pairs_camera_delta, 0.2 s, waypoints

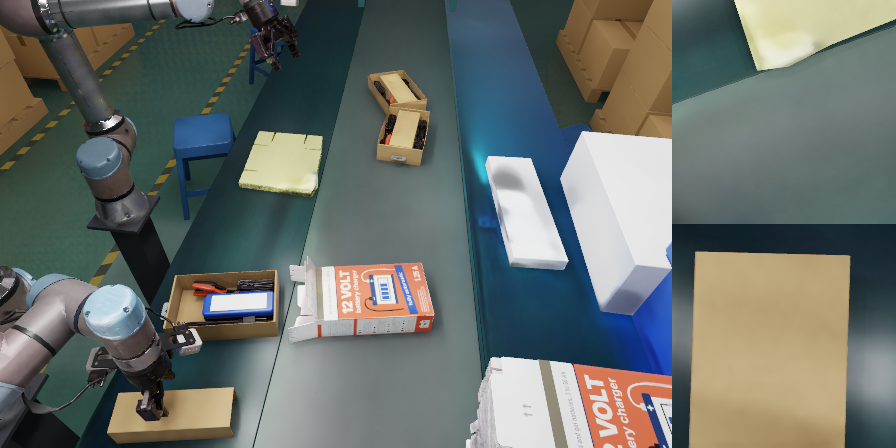R -340 341 886, 0 70 71, -7 -71 70, 70. L -126 -427 1180, 44 78 45, 47 -62 62, 87. Camera 961, 0 -70 -71

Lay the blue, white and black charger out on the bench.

R: position x=+11 y=-55 z=+4 rotation rx=-0.2 ry=+0.0 rz=+0.2 grip=-1 | L: position x=+0 y=+0 z=-1 rotation rx=+0.3 ry=+0.0 rz=-0.3 grip=+1
